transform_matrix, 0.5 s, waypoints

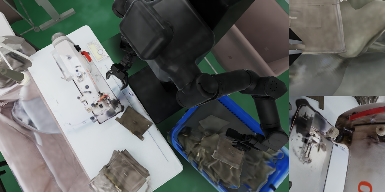R 256 -84 79, 82 29 -50, 34 -94 0, 106. L -192 625 24, 9 14 -99, -86 -49 -15, 10. Camera 219 222 1050, -10 -15 -98, -84 54 0
right matrix: 0.469 0.336 0.817 0.256 0.170 -0.942 0.289 -0.084 0.867 0.003 -0.499 0.079; gripper: 0.106
left matrix: 0.500 -0.861 0.091 -0.192 -0.863 -0.487 0.137 0.625 -0.073 -0.147 -0.986 0.024; gripper: 0.010

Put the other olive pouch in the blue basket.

right matrix: 0.469 0.336 0.817 0.256 0.171 -0.942 0.290 -0.084 0.867 0.004 -0.499 0.079; gripper: 0.107
left matrix: 0.500 -0.862 0.086 -0.191 -0.863 -0.488 0.129 0.625 -0.069 -0.139 -0.988 0.023; gripper: 0.045
